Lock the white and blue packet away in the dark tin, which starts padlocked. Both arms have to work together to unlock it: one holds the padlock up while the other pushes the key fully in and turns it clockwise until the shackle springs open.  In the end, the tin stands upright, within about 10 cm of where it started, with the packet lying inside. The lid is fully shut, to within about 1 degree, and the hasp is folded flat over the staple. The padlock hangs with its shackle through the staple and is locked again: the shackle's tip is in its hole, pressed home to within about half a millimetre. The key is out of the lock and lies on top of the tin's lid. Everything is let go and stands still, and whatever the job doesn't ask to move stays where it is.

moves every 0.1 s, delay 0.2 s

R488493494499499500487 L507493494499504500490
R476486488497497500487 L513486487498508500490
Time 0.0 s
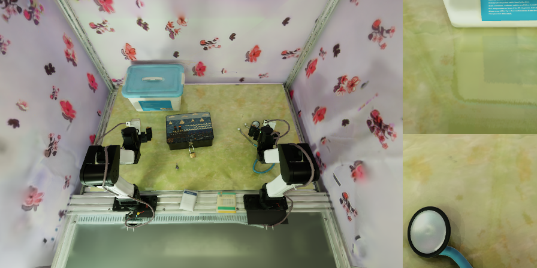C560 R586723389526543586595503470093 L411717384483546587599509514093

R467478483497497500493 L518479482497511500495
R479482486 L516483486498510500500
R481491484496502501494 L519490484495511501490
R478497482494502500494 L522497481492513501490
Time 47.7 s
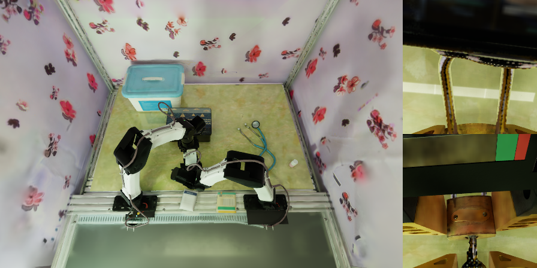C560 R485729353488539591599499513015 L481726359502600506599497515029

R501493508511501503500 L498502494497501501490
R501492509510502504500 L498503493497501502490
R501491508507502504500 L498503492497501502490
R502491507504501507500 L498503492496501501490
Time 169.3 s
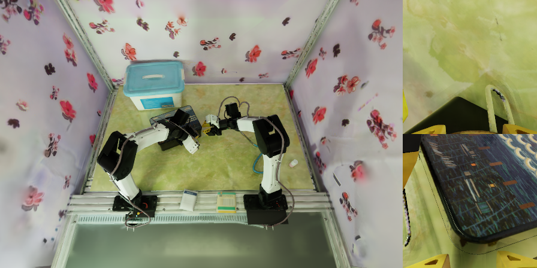C560 R496721384408539500495487599023 L493717364548584523432553449030

R501465505497526501500 L482458476498477481490
R497479499496528500500 L477464480497477480490
R496492498496522500500 L483477488497483485490
R494495496497524501500 L480478491496483484490
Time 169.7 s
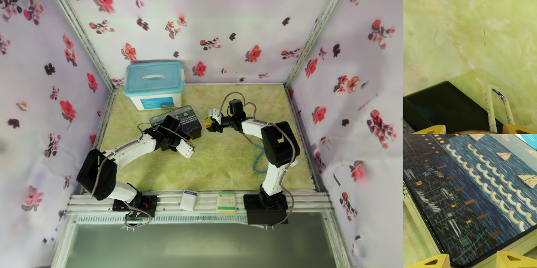C560 R498709385408537513510490599023 L487708356552580530447558438030

R493496495498527501500 L476478490496482483490
R495495495499523501500 L478482490496485485490
R492490495501524503506 L477478487496486483490
R494489497502528503506 L475479486495485482490
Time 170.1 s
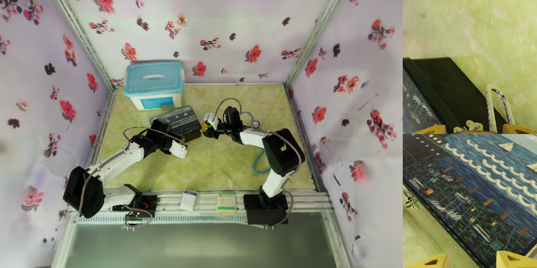C560 R495710379413541527527496596023 L479702353555575538465561429030

R499492499502525503500 L478487485494488486490
R496490496502527503500 L475487484494488485490
R497489497502530504500 L472489486493486483490
R501490500502527504500 L476494487493489486490
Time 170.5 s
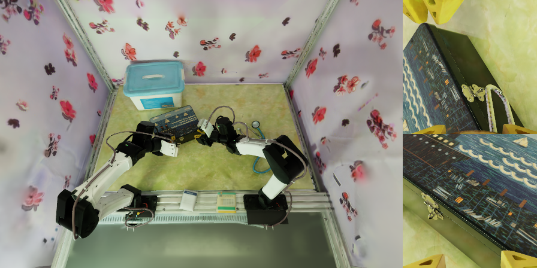C560 R490711372418544538541498591029 L469694351557567547486565425030

R500490498502527504506 L476494487494489484490
R501492500502530505506 L473495489493489483490
R503492502503527505500 L476498491494490485490
R499498501502527505500 L477495490495491484490
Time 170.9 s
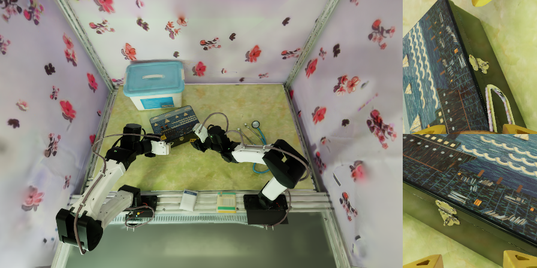C560 R485711367428545552558499581032 L458690351557562555506563422030

R498504506502529505500 L476496489495491482490
R500505510502526504500 L479497490496492484490
R493509510502525504500 L481496490497493485490
R492505515503525506500 L485496489498495485490
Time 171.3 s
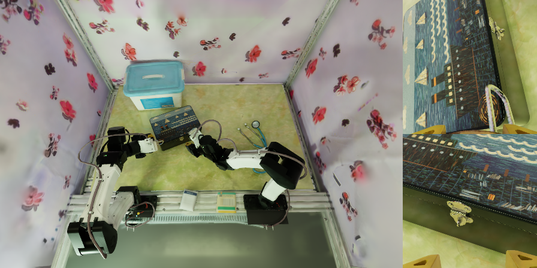C560 R482713362438546563571499570034 L444689351553558562528557423030

R490505514503524506500 L482495490498494485490
R495502511503519506500 L492496491500498489490
R498500512504518505496 L498496491500501490490
R499499512504517505500 L498494493501501490490
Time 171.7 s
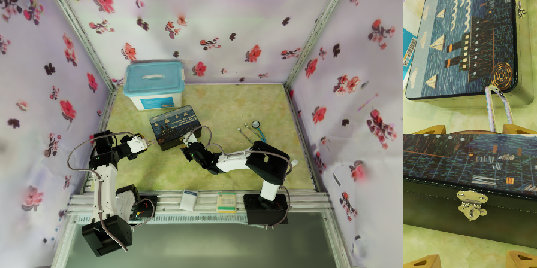C560 R478719362448548571580499559034 L435688351550554567544551426030

R497501510503515504500 L494494494501499491490
R498503508503514503500 L496493495501499491490
R501503508502513503500 L499492496502500492490
R502505507502512502500 L499491497502500493490
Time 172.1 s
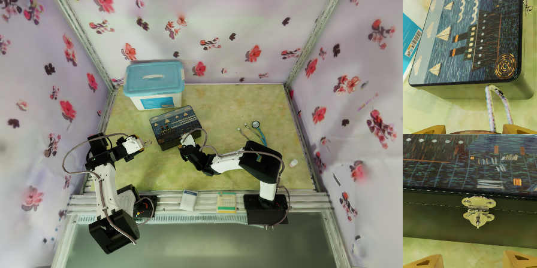C560 R475720363453546576585501552031 L431688350550552569550548428030

R503506506502511501500 L499490497502501493490
R503507505502511500500 L500490498502501494490
R504506505502510499500 L501490498503501494490
R505505506502510499500 L503491497503501495490
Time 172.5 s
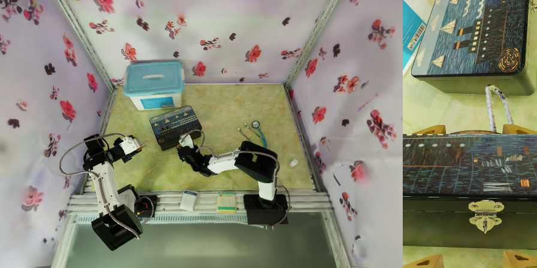C560 R473721363456545578588503548031 L428688350550551570554545429030

R506505506502509499500 L503491497503501495490
R507505506502508499500 L505491497503502495490
R507505505502508499500 L505491498503502495490
R507504505502507499500 L505491498503502496490
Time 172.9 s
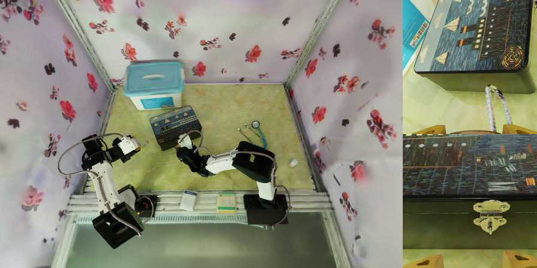C560 R473721363458545579589503545031 L427688350549551571555544429030

R507504505502507499500 L505492498503502496490
R507504505502507498500 L505492498503502496490
R507504504502507498500 L505492498503502496490
R507503505502507499500 L505492498503502496490
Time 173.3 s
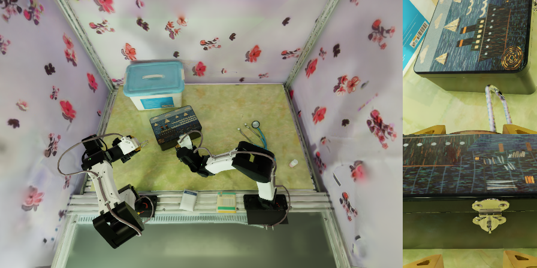C560 R473722363458545579589504545031 L427688349550550571555544429030

R507503504502507499500 L505492498503502496490
R507503505502507499500 L505492498503502496490
R507503505503507499500 L505492498503502496490
R506503505503506499500 L505493499502502496490
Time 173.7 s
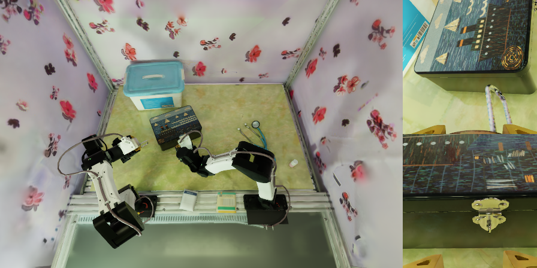C560 R473722363459545579589504545031 L427688349550550571555544429030

R506503505503506499500 L504494499502501497490
R506503505503506499500 L502496500
R506503505503506499500 L501497500
R506503505503506499500 L501499500
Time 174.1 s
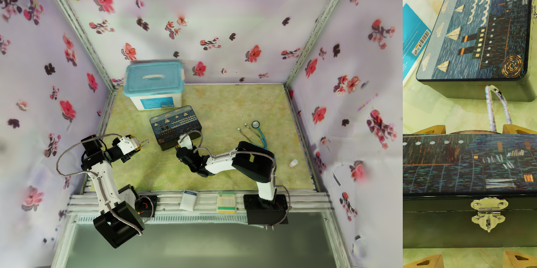C560 R473722363459545579590503544031 L427686349552547571555544430030

R505501504502506499500
R503498504502504501500
R501496503502503501500
R501497502
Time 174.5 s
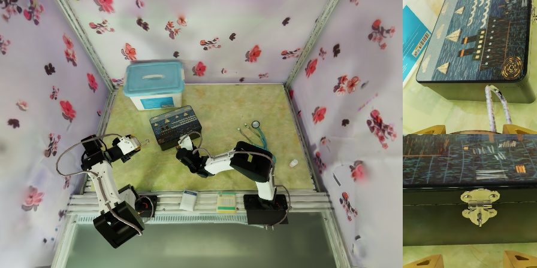C560 R474723364463545581591501542031 L428686349553547571555544430030

R501497502
R500497502
R500498501
R500498501
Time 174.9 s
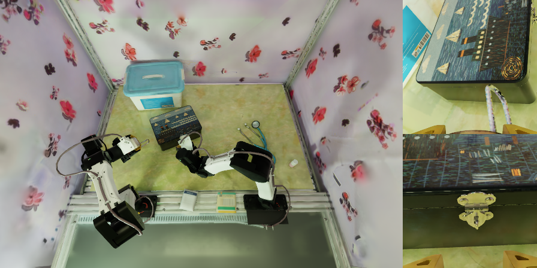C560 R475723364464544582591500541031 L428686349553547571555544430030

R500498501
R500498501
R500498501
R499498501
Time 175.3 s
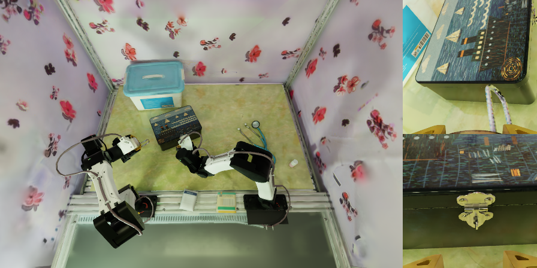C560 R475723364464544582591500540031 L428686349553547571556544430030

R497503507
R495507511
R496507511
R496505511
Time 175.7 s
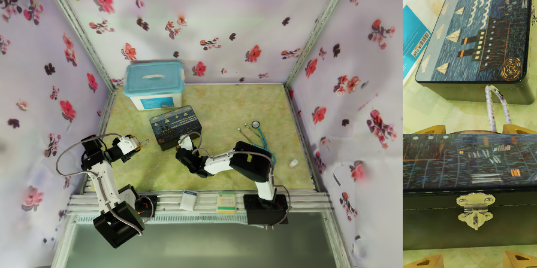C560 R474724365464544582592500540031 L428686349553547571556543430030

R496502513
R495501514
R496501512
R496500509500498502495
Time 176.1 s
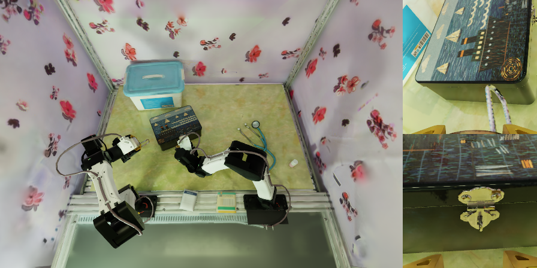C560 R473727367465544583592500539031 L428686349553547571556543430030

R496500508500498502495
R494500509500497501500
R494501510500497501500
R495501509499497501500
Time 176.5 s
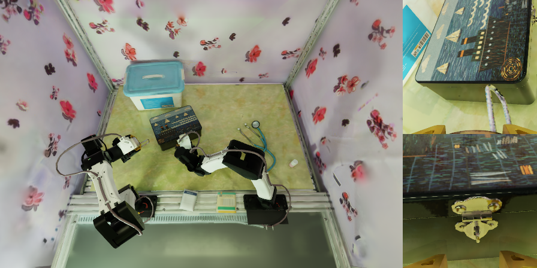C560 R473727369466543583593501538026 L428686349553547571556543430030

R496501507499497501500
R496500505499497501500
R496500504
R497500504
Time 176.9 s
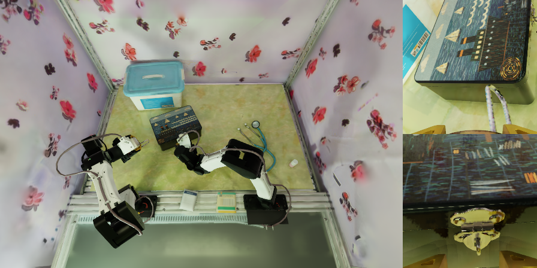C560 R472728370466543583593501538026 L428686349553547571556543429030

R497500504
R497500504
R498500504
R498501504
R498501504
R498501504
R498501504
R498500504
R498499503
R498499501
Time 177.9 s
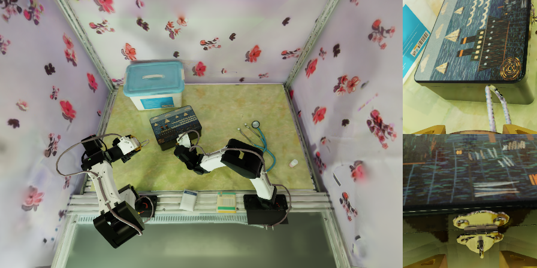C560 R472728371465544583592501539026 L428686349553547571556543429030

R498498501
R498498501
R499498501
R499498501
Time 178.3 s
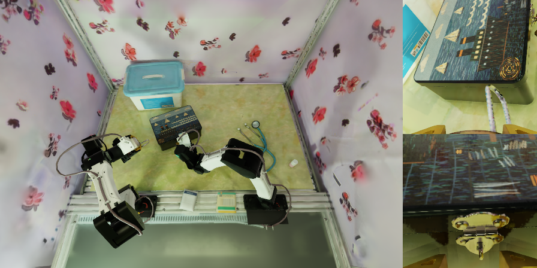C560 R472728371464544582592501539026 L428686349553547571556543429030

R499498501
R499498501
R499498501
R499498501
R499498501
R499498501
hold
R499498501
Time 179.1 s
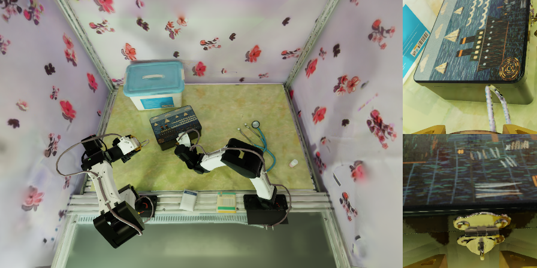C560 R471728371463544582592502540026 L428686349553547571556543429030

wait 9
R501499501501500500495
R500500500501500500495
R501500500500500500495
R501501499500500500495
R501501499500500500495
R501501499500500499495
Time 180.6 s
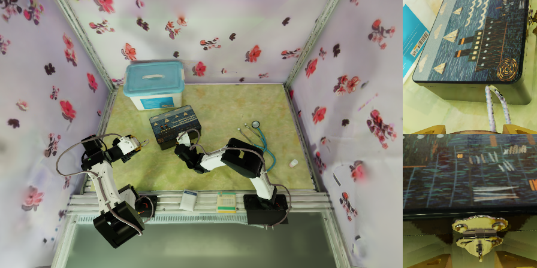C560 R471728371463544582592502540020 L428686349553547571556543429030

R500502498500500499495
R500502498500500499495
R500502498500500499495
R500502498500500499495
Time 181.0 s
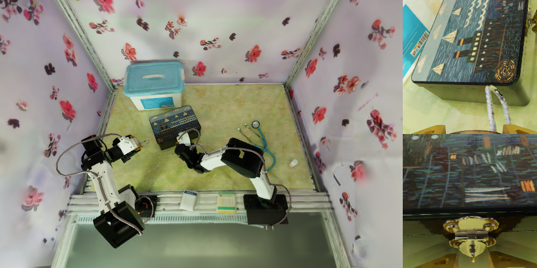C560 R471728372463543582592502540014 L428686349553547571556543429030

R500502498500500499495
R500502498500500499509
R501502499
R501502499
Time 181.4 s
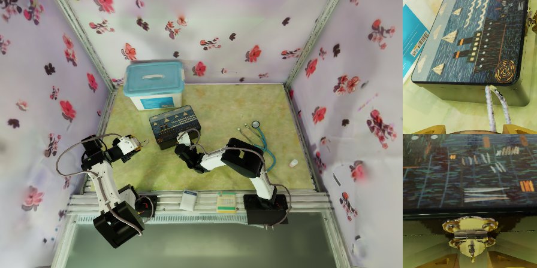C560 R471728372463543582592502540013 L428686349553547571556543429030

R501502499
R501502499
R501502500
R502501500
R502501500
R501502500
R501502499
R501502499
R501502500
R502502500
R501502500
R501502499
R501501499
R502502500
R502502500
R501502500
R501501499
R501502499
R501502499
R502502500
R502502500
R502502500
R502502498493500497500
R502502496487500494500
R503502493480500491500
R507502490475499489500
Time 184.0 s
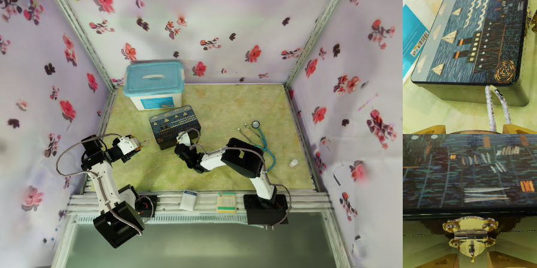C560 R471728372463544582592502540013 L428686349553547571556543429030

R511502487472499487500
R515502485470499486500
R517502483469500486500
R518502481469500486500
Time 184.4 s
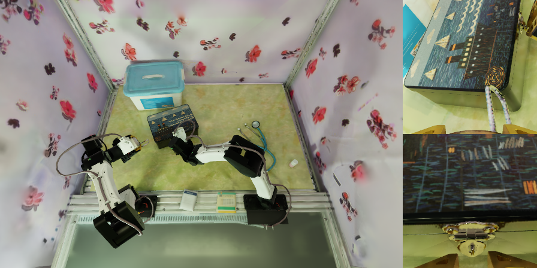C560 R469728372467559574592502540013 L428686349553547571556543429030

R518502482475501488500
R518506482480501490500
R517506482485501491500
R515500485489501492500
